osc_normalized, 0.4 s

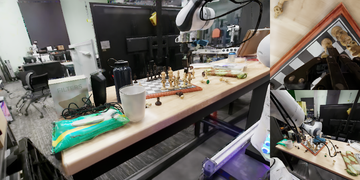R 441 -89 104, 0 -1 -100, -44 90 -1, 7. Camera -70 582 273, 82 -48 -31, -53 -84 -9

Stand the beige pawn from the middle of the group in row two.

[0.005, 0.000, -0.059, 0.000, 0.000, 0.000, 1.00]
